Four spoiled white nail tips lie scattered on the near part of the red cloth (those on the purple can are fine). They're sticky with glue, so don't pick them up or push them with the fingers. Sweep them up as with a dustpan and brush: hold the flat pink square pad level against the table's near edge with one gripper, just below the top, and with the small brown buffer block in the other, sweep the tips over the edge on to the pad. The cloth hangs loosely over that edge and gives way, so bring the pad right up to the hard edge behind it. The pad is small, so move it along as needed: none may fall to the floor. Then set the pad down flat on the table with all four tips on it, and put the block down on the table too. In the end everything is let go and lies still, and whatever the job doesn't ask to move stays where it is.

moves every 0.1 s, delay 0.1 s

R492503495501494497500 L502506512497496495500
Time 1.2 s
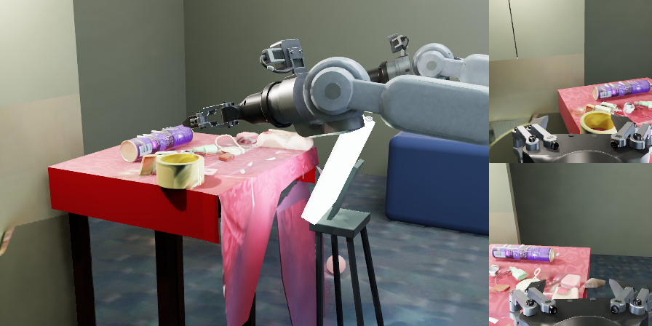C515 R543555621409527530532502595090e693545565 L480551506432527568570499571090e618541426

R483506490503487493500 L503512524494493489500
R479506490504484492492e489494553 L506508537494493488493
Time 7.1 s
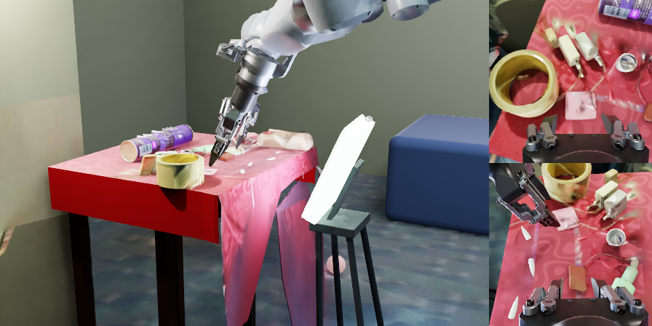C515 R491582587473584453413500549041e594495602 L483584555458591508520500598065e533497464

R497506497 L499506502
R498506500 L499507502
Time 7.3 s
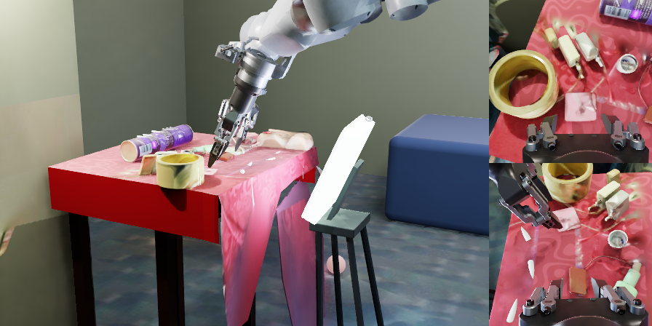C515 R490583586474584453413500549041e593495600 L483584556458591508519500598065e533497465

R499507499 L499507502e499497505
R500507499 L500506502e498496504
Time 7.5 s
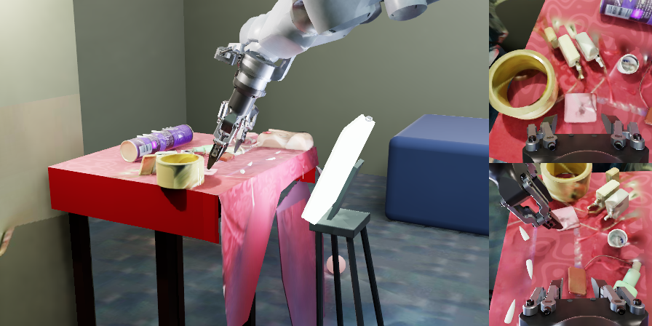C515 R490584586473584453413500549041e592495599 L482586556458591508519500598065e533497465

R500506500 L500503501
R501506500 L501503502
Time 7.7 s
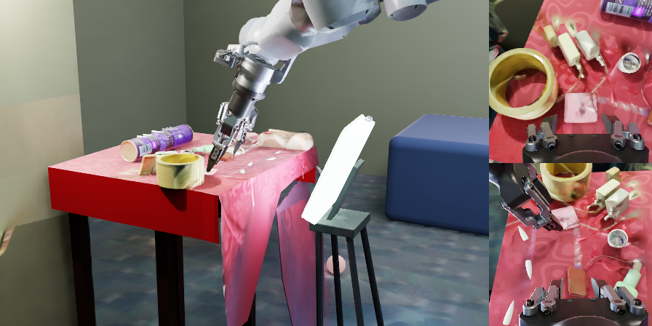C515 R490585586473584453413500549041e591495598 L482587556458591508519500598065e533496466

R501506500 L501503502
R501506500 L501504502
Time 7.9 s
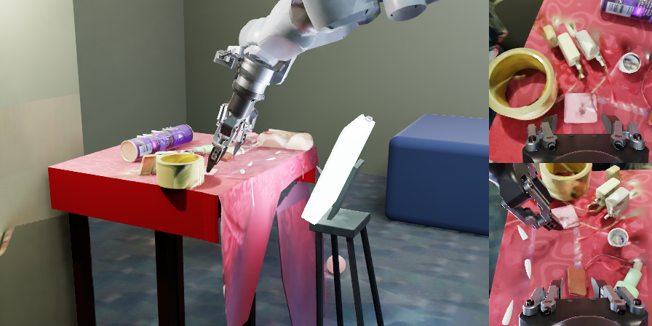C515 R490585586473584453413500549041e591495597 L482587556458591508519500598065e533496466

R501506500 L501504501
R501505500 L502505501
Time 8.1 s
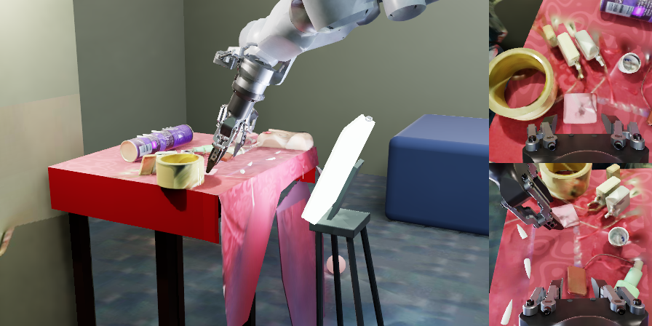C515 R490586586473584453413500549041e590495596 L482587556458591508519500598065e533496466

R501505500 L502505501
R501505499 L502505501
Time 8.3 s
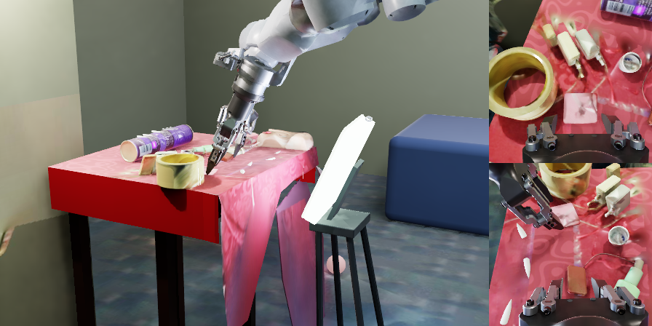C515 R490587586473584453413500549041e590495595 L482588556458591508519500598065e533497466

R501506499 L501504501e499497502
R500506499 L501504501e498496502
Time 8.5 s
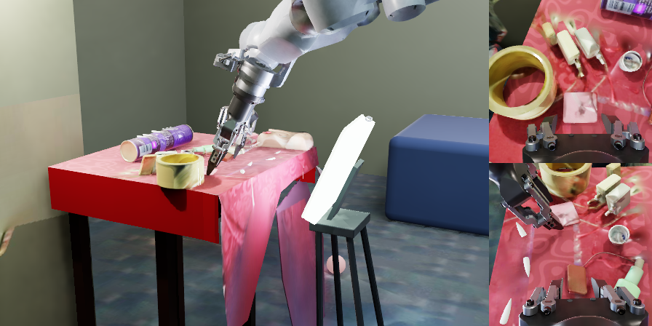C515 R490587586473584453413500550041e590495595 L482589556458591508519500598065e533497466

R500505499 L501503501
R500505499 L502504501
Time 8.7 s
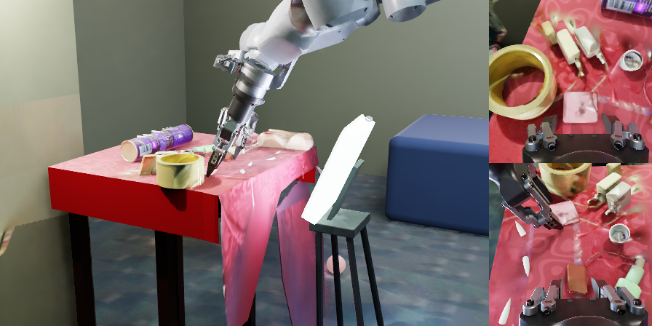C515 R490588586473584454413499550041e590495595 L482589556458590508519500598065e532496467

R500500500 L500500500
R500500500500500500500
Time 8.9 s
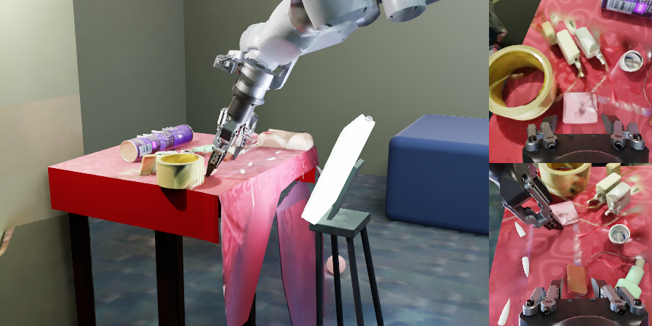C515 R489588586472584453413499550041e590495595 L482589556458590508519500598065e532496467

hold
hold
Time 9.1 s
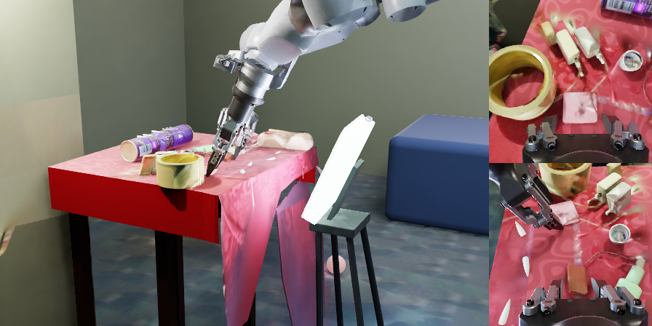C515 R490588586473584454413499550041e590495595 L482589556458591508519500598065e532496467

R500502500
R500502500
R500503500
R501504499
R501505499
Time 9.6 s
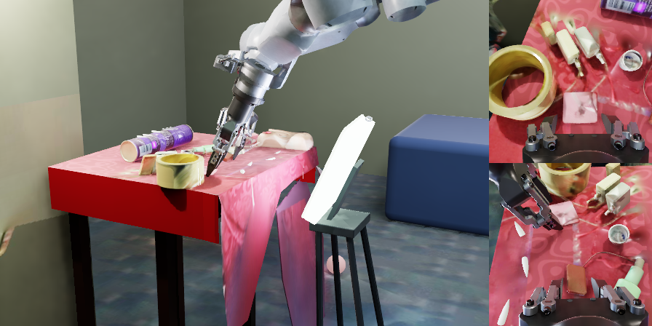C515 R489588586472584454413499550041e590495595 L482589556458591508519500598064e532496467

R502506499
R502507499499500499500
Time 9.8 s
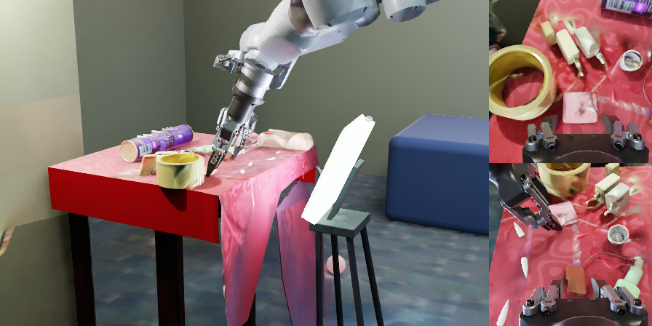C515 R489588586472584454413498550041e590495595 L482589556458591508519500598064e532496467

R500500500500500500500
R500500500
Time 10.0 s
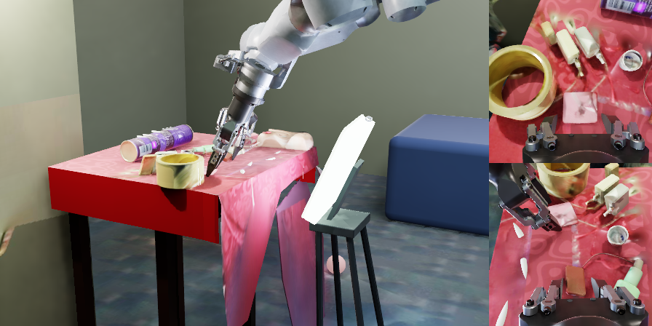C515 R489588586471584453413498550041e590495595 L482589556458591508519500598064e532496467

hold
hold
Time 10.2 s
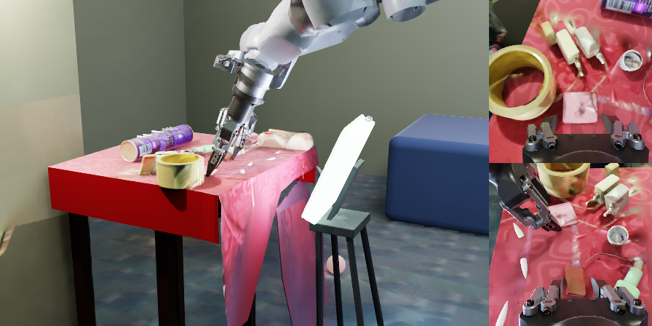C515 R489588586471584453413498550041e590495595 L482589556458591508519500598064e532496467

hold
R502498500
R503495499499500498500 L501500501
R503496498e497497497
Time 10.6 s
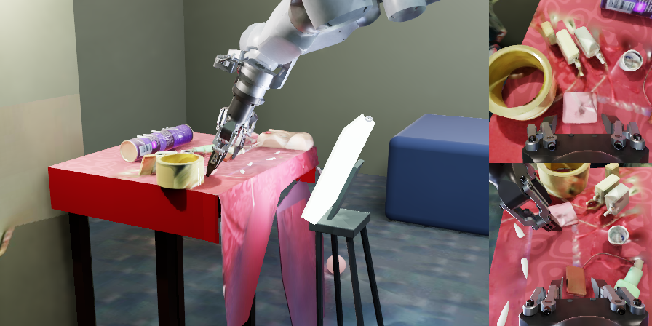C515 R489588586472584454413499550041e590495596 L482589556458591508519500598064e532496467

R499497498
R499498501e499498498
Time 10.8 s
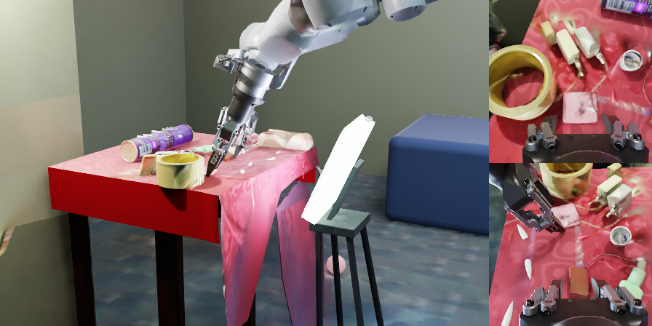C515 R490587585473584453413500550041e590495595 L482589556458591508519500598064e532496467

R499498500500500500469 L501500501500500500471
R499498500500500500469 L501500501500500500471
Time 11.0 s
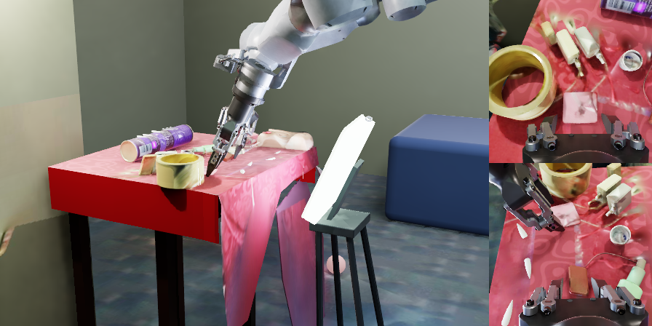C515 R490587586473584453413500550037e590495595 L482589556458591508519500598061e532496467

R499498500500500500477 L501501501501500500479
R499499500500500500487 L502501502501500500487
